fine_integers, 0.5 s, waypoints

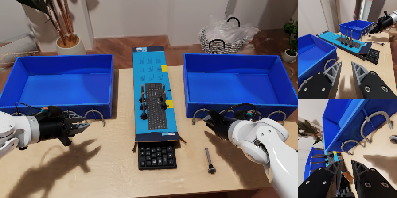R 538 -204 84, 66 36 -65, -34 -63 -70, 23. L 500 200 150, 50 -69 -52, -81 -59 0, 22. Camera 81 -5 796, 62 0 -78, 0 -100 0
53762,-20397,8431,-22678,7949,-7328,2285,49987,20003,15044,21519,-10872,12021,2221

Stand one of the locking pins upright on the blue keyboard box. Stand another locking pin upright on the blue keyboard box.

53576,-32156,7851,-20515,13609,-2033,2294,49982,19990,15042,21511,-10893,12021,2270
